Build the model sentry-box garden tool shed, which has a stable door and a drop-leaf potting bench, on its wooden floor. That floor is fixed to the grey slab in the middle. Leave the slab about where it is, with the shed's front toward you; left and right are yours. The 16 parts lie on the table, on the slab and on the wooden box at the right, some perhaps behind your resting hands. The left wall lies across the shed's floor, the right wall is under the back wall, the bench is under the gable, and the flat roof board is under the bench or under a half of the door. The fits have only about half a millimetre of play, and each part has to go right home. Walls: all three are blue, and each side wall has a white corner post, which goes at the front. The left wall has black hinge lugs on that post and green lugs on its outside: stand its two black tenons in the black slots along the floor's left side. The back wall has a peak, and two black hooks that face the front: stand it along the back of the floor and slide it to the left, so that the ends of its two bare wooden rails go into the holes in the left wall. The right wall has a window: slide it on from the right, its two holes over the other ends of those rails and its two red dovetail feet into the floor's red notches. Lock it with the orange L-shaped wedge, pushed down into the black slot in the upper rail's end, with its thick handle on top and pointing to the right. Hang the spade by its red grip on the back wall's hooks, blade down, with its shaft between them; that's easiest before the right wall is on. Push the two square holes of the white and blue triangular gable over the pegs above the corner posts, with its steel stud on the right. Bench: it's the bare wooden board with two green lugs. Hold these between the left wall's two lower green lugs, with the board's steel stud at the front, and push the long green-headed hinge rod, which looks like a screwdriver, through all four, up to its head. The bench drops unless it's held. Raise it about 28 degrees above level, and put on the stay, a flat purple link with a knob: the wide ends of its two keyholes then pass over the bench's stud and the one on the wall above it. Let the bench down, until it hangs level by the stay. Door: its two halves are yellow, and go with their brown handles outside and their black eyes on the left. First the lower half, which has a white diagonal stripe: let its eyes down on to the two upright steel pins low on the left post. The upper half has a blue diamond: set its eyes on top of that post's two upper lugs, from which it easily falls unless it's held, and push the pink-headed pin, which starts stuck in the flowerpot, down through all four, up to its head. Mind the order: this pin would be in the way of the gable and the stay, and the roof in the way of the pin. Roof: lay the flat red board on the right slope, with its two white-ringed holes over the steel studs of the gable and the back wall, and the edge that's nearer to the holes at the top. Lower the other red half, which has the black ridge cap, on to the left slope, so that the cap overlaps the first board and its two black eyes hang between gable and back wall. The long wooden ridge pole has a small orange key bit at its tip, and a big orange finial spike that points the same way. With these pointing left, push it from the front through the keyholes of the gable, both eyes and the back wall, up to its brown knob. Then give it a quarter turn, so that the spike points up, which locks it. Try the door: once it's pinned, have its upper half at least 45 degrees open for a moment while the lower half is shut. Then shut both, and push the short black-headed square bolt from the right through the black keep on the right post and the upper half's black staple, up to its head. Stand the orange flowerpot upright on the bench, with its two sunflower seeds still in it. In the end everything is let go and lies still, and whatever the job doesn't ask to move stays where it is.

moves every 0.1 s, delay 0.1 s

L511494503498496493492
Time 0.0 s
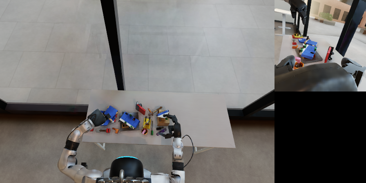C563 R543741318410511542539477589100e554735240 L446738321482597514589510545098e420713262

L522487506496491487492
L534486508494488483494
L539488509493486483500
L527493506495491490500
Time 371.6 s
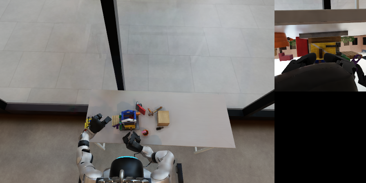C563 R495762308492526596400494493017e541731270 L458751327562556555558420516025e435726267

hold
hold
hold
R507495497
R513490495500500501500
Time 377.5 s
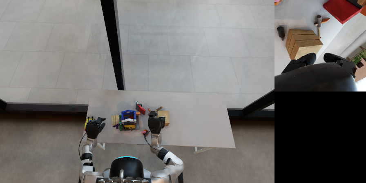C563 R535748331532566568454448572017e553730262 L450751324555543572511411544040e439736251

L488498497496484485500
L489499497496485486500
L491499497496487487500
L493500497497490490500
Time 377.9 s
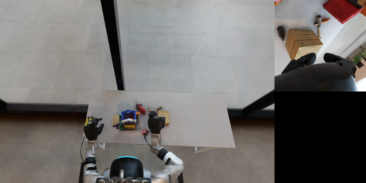C563 R535748331532566568454448572017e553730262 L446751323548538579487414549040e444739246

L493500497497490490500
L493501497497490490500
L494501497497491490500
L497501498498495494500
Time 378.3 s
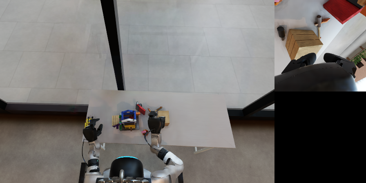C563 R535748331532566568454448572017e553730262 L443751322542535584470418549040e447740244

L500500498499498498500
L502500498
L503500498
L503501499
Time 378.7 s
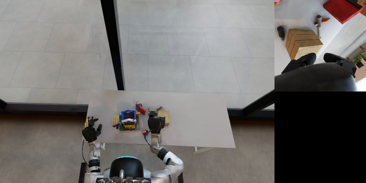C563 R535748331532566568454448572017e553730262 L442751322540534585465420549040e449740243

L504501499
L503501499
L503500499
L502500500
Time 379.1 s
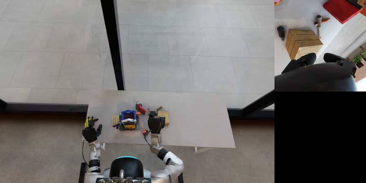C563 R535748331532566568454448572017e553730262 L443751322540535585464420549040e449740243

hold
hold
hold
Le486497499
Le472492499
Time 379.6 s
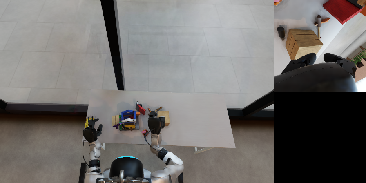C563 R535748331532566568454448572017e553730262 L443751322540535585465420549040e448740243

Le463488502
L502502499e464485506
L503503499e467484509
L499503498
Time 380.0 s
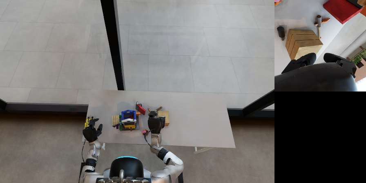C563 R535748331532566568454448572017e553730262 L444750322541533585466419548040e439737244

L497505497497499501500
L494503498498498502500
L494502499
L496501499
